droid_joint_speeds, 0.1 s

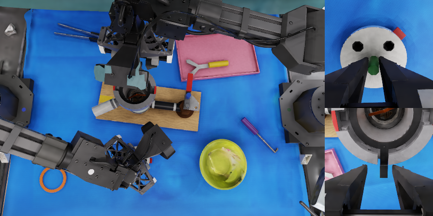R joints -11 37 -41 6 98 -92, 81 44 179, -11 -2 -99, 15 99 -3, 29. L joints -23 23 11 11 53 -70, -144 59 36, 11 -11 -99, -76 -65 -2, 11. Camera -129 7 668, 21 -3 -98, 1 -100 3

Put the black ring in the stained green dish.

[0.00, 0.03, 0.01, 0.00, -0.04, 0.00, 0.56, 0.00, 0.00, 0.00, 0.00, 0.00, 0.00, 1.00]
